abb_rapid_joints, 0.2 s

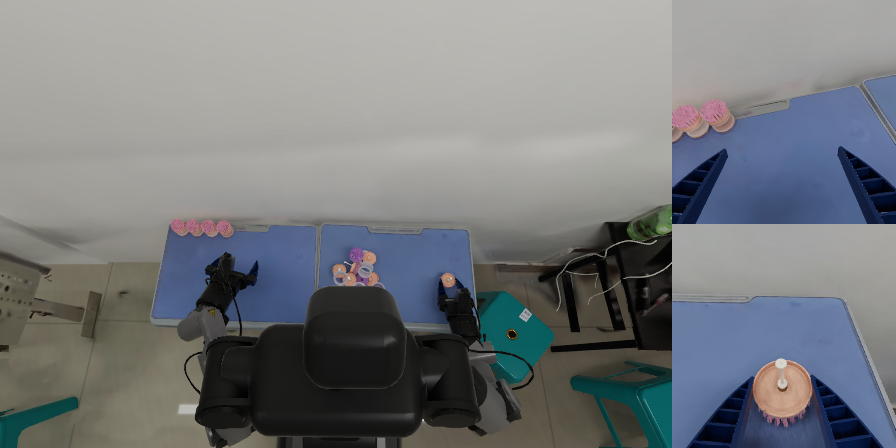R joints 16 -36 16 -62 162 34 108, 294 -416 36, 92 5 -39, 5 -100 -1, 50. L joints 23 9 24 -122 -125 -54 -43, 342 323 183, 80 -19 -56, -24 -97 -1, 102. Camera 19 -4 1364, 36 0 -93, -1 -100 -1
T_ROB_R: MoveAbsJ [16.0,-35.9,16.5,-61.9,162.5,34.0,107.8], vmax, fine, tool0;
T_ROB_R: g_MoveTo 50.2;
T_ROB_L: MoveAbsJ [22.5,8.8,24.3,-122.3,-124.7,-53.9,-43.3], vmax, fine, tool0;
T_ROB_L: g_MoveTo 102.2;

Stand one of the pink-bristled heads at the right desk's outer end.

T_ROB_R: MoveAbsJ [14.9,-37.0,19.2,-60.4,159.8,35.5,106.1], vmax, fine, tool0;
T_ROB_R: g_MoveTo 66.0;
